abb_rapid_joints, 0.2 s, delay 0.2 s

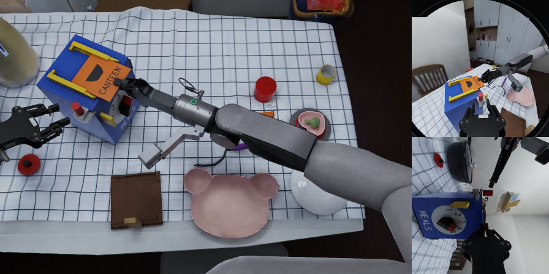R joints 52 8 -83 -66 -38 -5 -14, 495 254 224, 43 90 0, 0 0 100, 5. L joints 24 57 -29 -92 -41 11 -68, 406 364 252, 57 -73 -38, -78 -62 1, 34. Camera 116 73 856, 37 -1 -93, -1 -100 0
T_ROB_R: MoveAbsJ [51.7,8.0,-82.9,-65.6,-37.6,-4.8,-14.2], vmax, fine, tool0;
T_ROB_R: g_MoveTo 4.9;
T_ROB_L: MoveAbsJ [24.2,57.2,-28.9,-92.4,-40.9,10.8,-67.9], vmax, fine, tool0;
T_ROB_L: g_MoveTo 33.7;

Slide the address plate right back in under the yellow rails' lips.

T_ROB_R: MoveAbsJ [51.8,8.1,-82.8,-66.0,-37.3,-4.8,-13.4], vmax, fine, tool0;
T_ROB_R: g_MoveTo 19.9;
T_ROB_L: g_MoveTo 36.0;
